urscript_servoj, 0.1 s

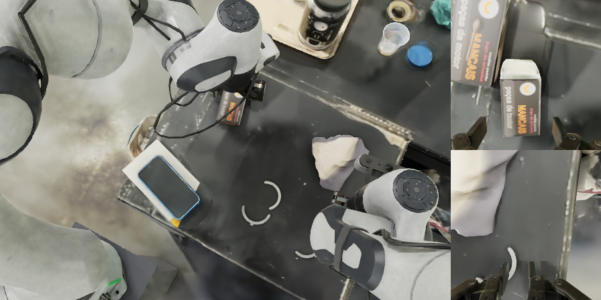R joints -11 8 12 -157 -13 166 6, 399 -230 31, 4 -2 -100, 11 -99 3, 28. L joints -141 -25 131 -132 32 144 -48, 511 146 71, 0 -1 -100, 24 -97 1, 82. Camera 159 -15 1009, 23 12 -97, 46 -89 0
servoj([-0.1948, 0.1400, 0.2008, -2.7474, -0.2256, 2.9041, 0.1128]) # right
rq_move(174) # right
servoj([-2.4537, -0.4354, 2.2808, -2.2977, 0.5555, 2.5046, -0.8363]) # left
rq_move(18) # left

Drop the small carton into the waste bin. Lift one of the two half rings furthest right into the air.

servoj([-0.1813, 0.1983, 0.2043, -2.7070, -0.2514, 2.8861, 0.1006]) # right
rq_move(175) # right
servoj([-2.4476, -0.4266, 2.2740, -2.3020, 0.5559, 2.4969, -0.8371]) # left
rq_move(17) # left
